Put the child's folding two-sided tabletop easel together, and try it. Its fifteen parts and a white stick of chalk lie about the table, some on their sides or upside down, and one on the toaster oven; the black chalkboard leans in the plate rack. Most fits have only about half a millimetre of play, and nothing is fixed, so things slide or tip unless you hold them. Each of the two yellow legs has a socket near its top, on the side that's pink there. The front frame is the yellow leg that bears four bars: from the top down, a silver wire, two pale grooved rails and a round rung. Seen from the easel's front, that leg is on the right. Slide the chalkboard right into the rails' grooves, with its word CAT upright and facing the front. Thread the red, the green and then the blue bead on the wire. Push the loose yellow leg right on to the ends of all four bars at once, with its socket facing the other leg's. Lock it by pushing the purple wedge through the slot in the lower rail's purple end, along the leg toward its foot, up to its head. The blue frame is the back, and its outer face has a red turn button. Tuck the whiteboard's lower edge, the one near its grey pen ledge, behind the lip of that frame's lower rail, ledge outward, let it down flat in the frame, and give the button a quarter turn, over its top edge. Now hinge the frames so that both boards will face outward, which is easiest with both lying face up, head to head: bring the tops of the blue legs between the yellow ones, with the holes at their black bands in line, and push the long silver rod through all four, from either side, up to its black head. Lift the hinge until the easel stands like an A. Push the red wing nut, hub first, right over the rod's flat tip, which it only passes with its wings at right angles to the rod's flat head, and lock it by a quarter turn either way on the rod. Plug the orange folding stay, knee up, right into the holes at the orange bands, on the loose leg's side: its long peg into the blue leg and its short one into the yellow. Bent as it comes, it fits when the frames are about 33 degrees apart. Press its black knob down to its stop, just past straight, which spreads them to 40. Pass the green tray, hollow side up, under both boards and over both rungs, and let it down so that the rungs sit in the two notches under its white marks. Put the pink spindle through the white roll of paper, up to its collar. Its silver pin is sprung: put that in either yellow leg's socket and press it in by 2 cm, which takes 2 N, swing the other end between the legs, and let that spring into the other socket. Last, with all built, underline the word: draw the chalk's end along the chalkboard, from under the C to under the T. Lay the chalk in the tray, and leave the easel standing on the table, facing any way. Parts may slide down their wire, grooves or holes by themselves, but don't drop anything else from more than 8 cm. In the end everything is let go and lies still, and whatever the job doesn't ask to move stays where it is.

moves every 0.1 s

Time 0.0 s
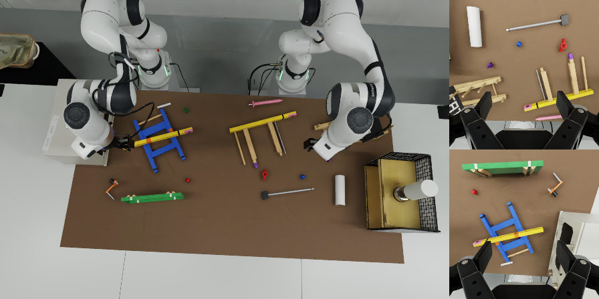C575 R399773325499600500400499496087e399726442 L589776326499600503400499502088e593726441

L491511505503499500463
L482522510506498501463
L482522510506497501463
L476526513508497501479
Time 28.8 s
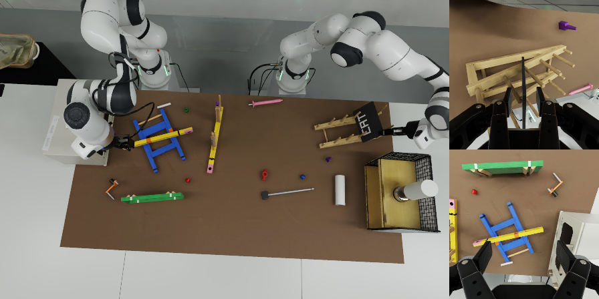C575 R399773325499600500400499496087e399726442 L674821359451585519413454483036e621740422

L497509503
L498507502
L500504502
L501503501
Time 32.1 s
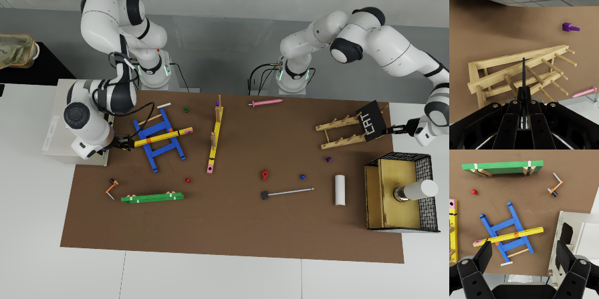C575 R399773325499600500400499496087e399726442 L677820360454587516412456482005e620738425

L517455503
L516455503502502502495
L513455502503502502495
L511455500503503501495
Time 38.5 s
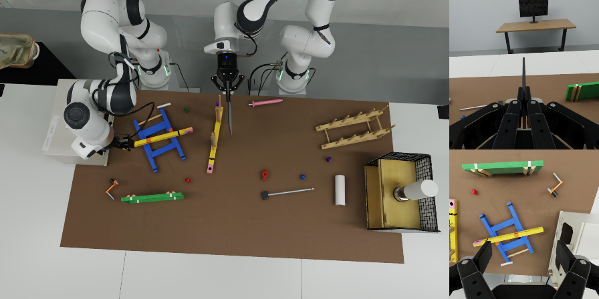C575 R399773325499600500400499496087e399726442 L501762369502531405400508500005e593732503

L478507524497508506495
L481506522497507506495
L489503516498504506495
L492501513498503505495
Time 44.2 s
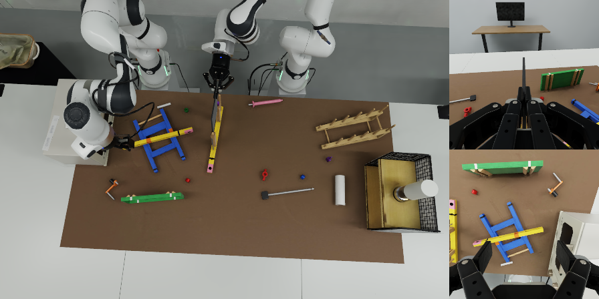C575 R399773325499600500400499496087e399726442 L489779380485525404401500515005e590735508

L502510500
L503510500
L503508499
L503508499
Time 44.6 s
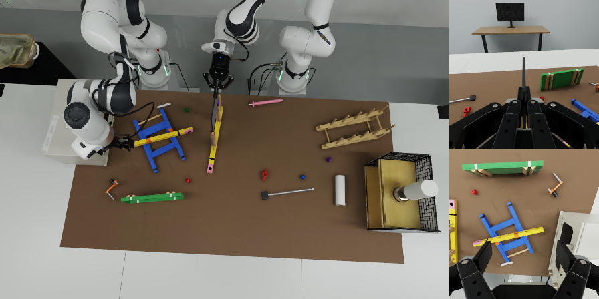C575 R399773325499600500400499496087e399726442 L489780380485525404401500515005e590735508

L504508499
L503508499
L503508499
L503508499
L503508500
L503508500
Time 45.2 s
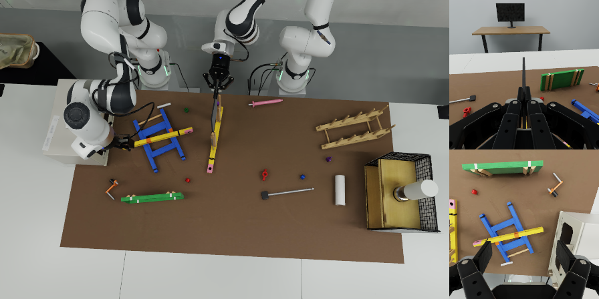C575 R399773325499600500400499496087e399726442 L489780380485525404401500515005e590735508

L503507500
L503507500
L503507499
L503507499
L503507499
L502507499
L502506499
L502506499
L502506499
L502506499
L501505499
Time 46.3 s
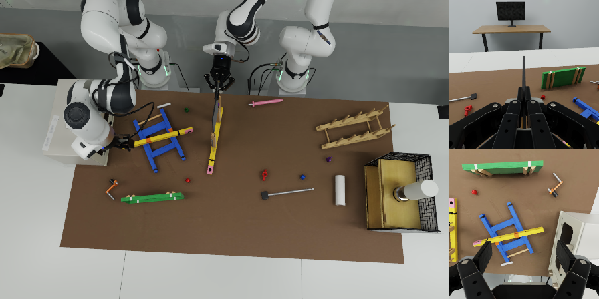C575 R399773325499600500400499496087e399726442 L491783380486526404401500515005e590735508

hold
L495492501
L495488502
L495499502
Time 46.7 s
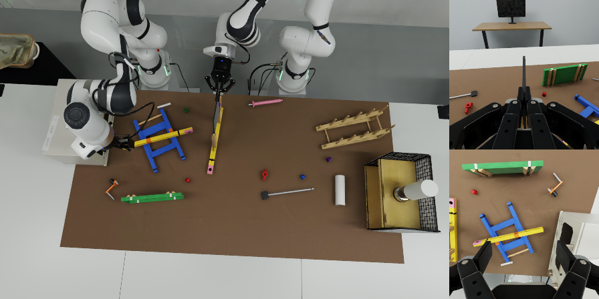C575 R399773325499600500400499496087e399726442 L491784380486527405401500515005e589735507

L496511502
L497524501
L499532500
L501530499
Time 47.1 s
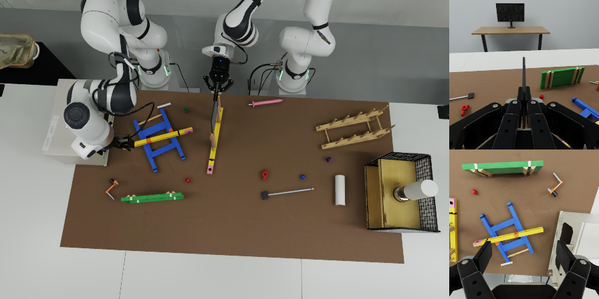C575 R399773325499600500400499496087e399726442 L489785380485523404401499515005e587735508

L504540499
L506547499504500498495
L507553499505500498495
L509554498507500497495
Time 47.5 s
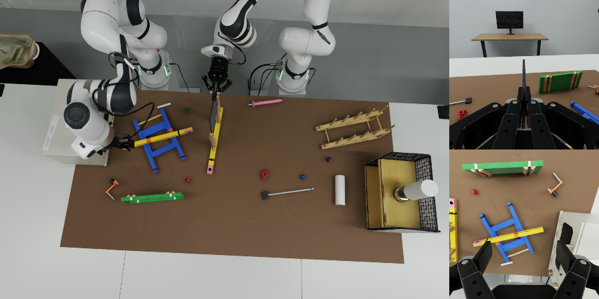C575 R399773325499600500400499496087e399726442 L487785381484518403401499516005e584737510

L510558498508500497495
L512562498510499497495
L512565498511499497495
L513568498511499497495
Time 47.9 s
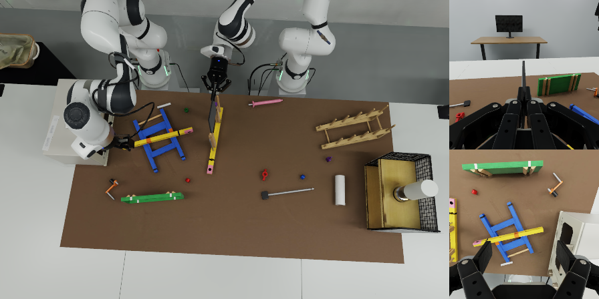C575 R399773325499600500400499496087e399726442 L486785381484515403401499516006e583738511

L514571498512499496495
L515571498512499496495
L515571498513499496495
L516571497514499496495
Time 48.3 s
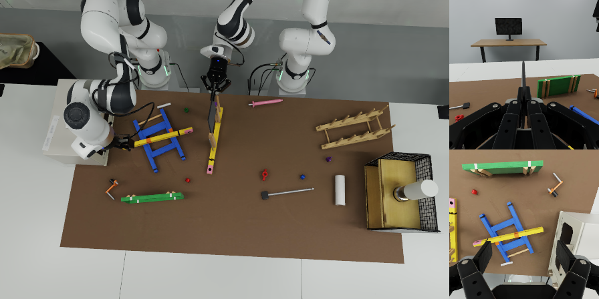C575 R399773325499600500400499496087e399726442 L486785381483513402401500517006e582738512

L516571497514498497495
L516571497514498497495
L516571497514498497495
L516571497514499496495
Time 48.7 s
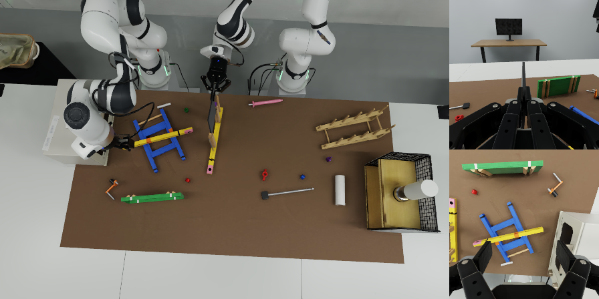C575 R399773325499600500400499496087e399726442 L486785381484513402401499516006e582738512

L516571497515499496495
L516571497515499496495
L516571497515499496495
L516571497515499496495
L516571498515499496495
L516571498515499496495
L500500500500500500495
hold
L500495500
L500495500
L501501500501500500495
L502506499502500499495
L503511499503500499495
L504516498504500499495
L505521498505500499495
L506526497506500498495
L507531497507499498495
L508536497508499498495
L509542496509499498495
L510547496510499497495
L510551495511499497495
L511554495512499497495
L512557495513499497495
L512560495513499497495
L513563494514499497495
L513566494514499496495
L514567494515499496495
L514567494515499496495
L513567494515499497495
L513567494515499497495
L513567494515499496495
L513567494515499496495
L513567495515499496495
L513567495515499496495
L513567495515499496495
L513567495515499496495
L513566495514499496495
L513566495514499496495
L513566495514499496495
L513566495514499497495
L513566495514499497495
L513566495515499497495
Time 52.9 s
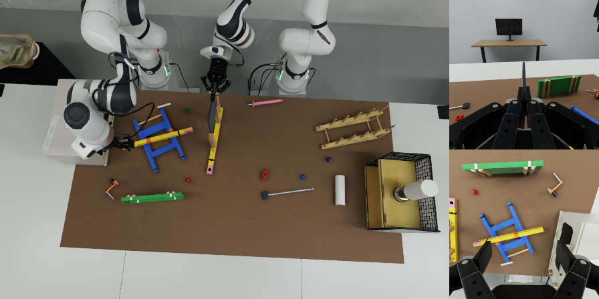C575 R399773325499600500400499496087e399726442 L486785380484513402401500516005e581738511

L513565495515499496495
L513565495515499496495
L513565496515499496495
L513565496515499496495
L513565496515499496495
L513565496515499496495
L500500500500500500495
hold
L499495500
L499495500
L500501500501500500495
L501507500502500499495
L502513499504500499495
L503519499505500499495
L505524498506500498495
L506530498507500498495
L507536497508499498495
L508542497510499498495
L509546497511499497495
L509550496511499497495
L510553496512499497495
L510553496512499497495
L511556496513499497495
L511559496513499497495
L512562495514499497495
L512565495514499496495
L512565495514499496495
L512565495514499496495
L512565495514499497495
L512565496514499497495
L512564496514499497495
L512564496514499497495
L512564496514499497495
L512564496514499496495
L512564496514499496495
L512564496514499496495
L512564496514499496495
L512564496514499496495
L512564496514499496495
L512563496514499496495
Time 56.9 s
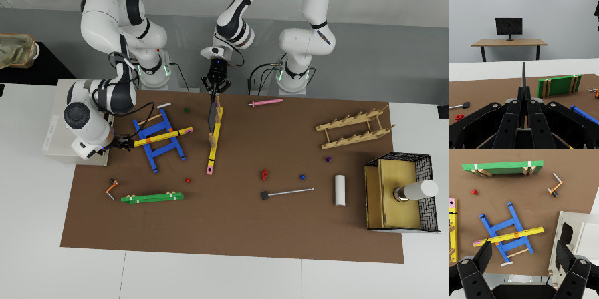C575 R399773325499600500400499496087e399726442 L486786380484513402401499516005e581738511

L512563496514499496495
L512562497514499496495
L511559497513499497495
L508544499510500498495
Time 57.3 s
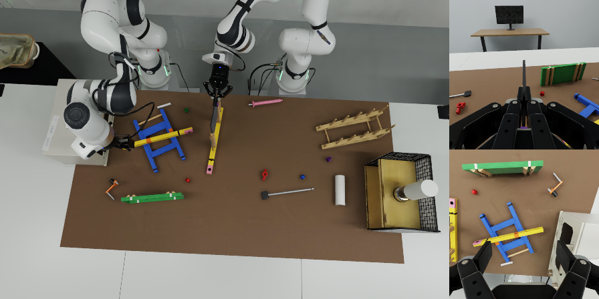C575 R399773325499600500400499496087e399726442 L489799379485523404401501516006e580736507

L504524500506500499495
hold
L497489500
L498489500
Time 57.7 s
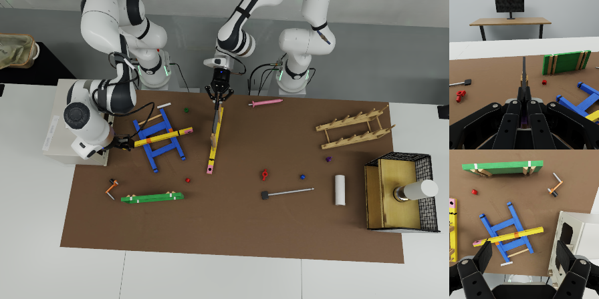C575 R399773325499600500400499496087e399726442 L490805379485528405401500515005e579734504

L498489500
L498489500
L498489500
L498489500
L498489500
L499489500
L499491500
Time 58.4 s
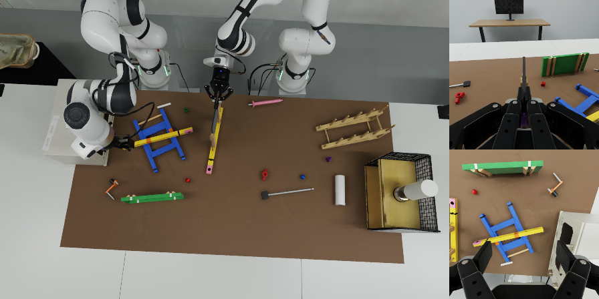C575 R399773325499600500400499496087e399726442 L489803379485527405401500516005e580734504

L500495500
hold
hold
hold
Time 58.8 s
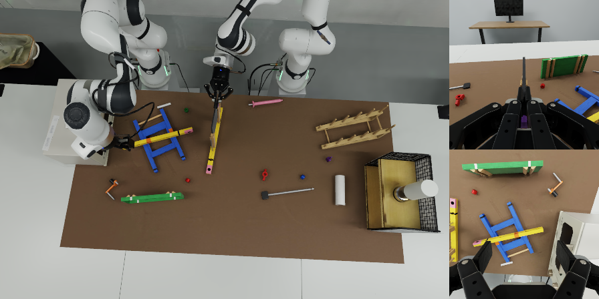C575 R399773325499600500400499496087e399726442 L489802379485526405401500516005e580734505

hold
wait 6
L500497500
L499493501
L499493501500499500514
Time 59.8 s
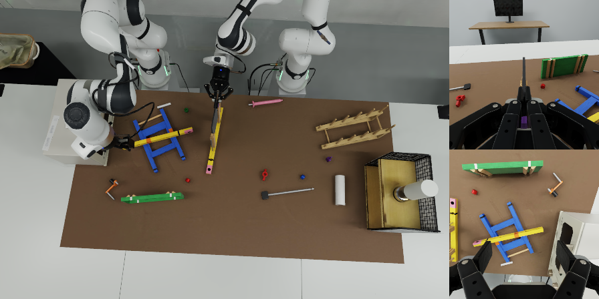C575 R399773325499600500400499496087e399726442 L489801379484526405401501516005e580734505

L499495501500499500512
L499497501500499500512
hold
hold
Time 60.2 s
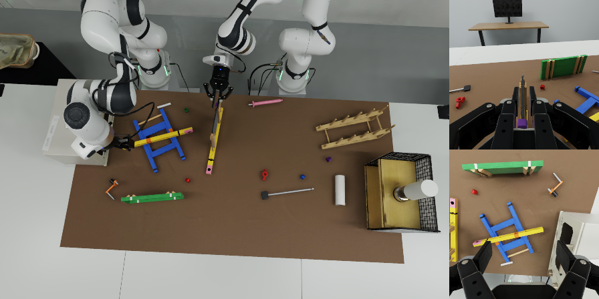C575 R399773325499600500400499496087e399726442 L488800379484525405401501517017e581734505

hold
hold
hold
hold
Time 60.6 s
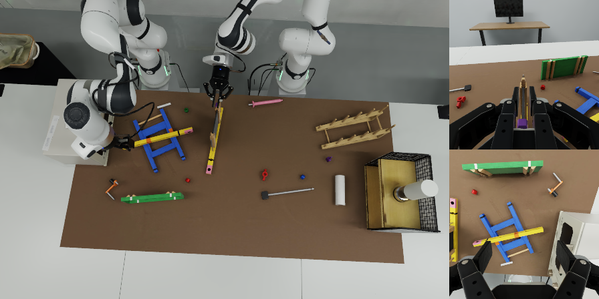C575 R399773325499600500400499496087e399726442 L489800379485525404401501516017e581734505

hold
hold
hold
hold
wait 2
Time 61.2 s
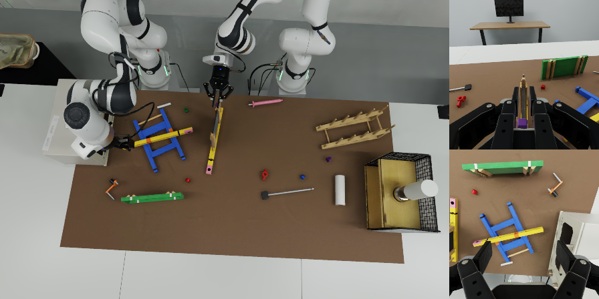C575 R399773325499600500400499496087e399726442 L489800379485526405401501516017e581734505

R509512498498502500463 L501495509
R518524497495504501463 L502489519
R520526497495505501465 L503487520
R524532501494506501480 L506485521
